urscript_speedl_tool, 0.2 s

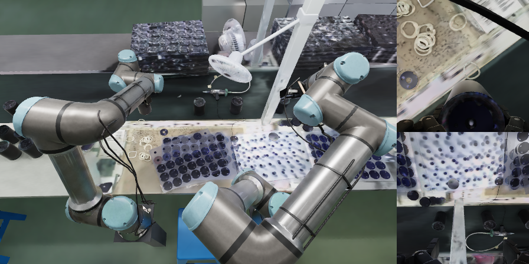R 371 614 553, -1 88 48, -100 -1 1, 88. L -315 901 779, 0 100 0, -81 1 59, 73. Camera 1039, 0 84 54, 100 0 0

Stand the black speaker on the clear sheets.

speedl(in_tool([0.000, 0.000, 0.000, 0.00, 0.00, 0.00]), a=5) # right
rq_move(0) # right
speedl(in_tool([0.053, -0.270, 0.001, 0.00, 0.00, 0.00]), a=5) # left
rq_move(161) # left
